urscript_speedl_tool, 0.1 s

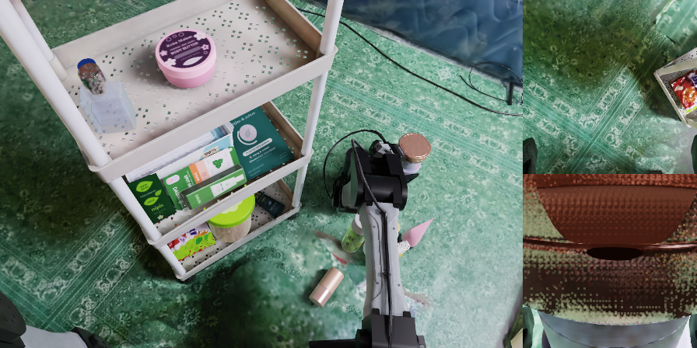R 392 898 550, 93 5 36, 36 1 -93, 97. L -442 456 285, -1 89 46, 100 -2 6, 98. Camera 945, 0 87 49, 100 0 0

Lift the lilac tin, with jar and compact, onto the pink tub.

speedl(in_tool([0.000, 0.000, 0.000, 0.00, 0.00, 0.00]), a=5) # right
rq_move(22) # right
speedl(in_tool([0.000, 0.000, 0.000, 0.00, 0.00, 0.00]), a=5) # left
rq_move(0) # left
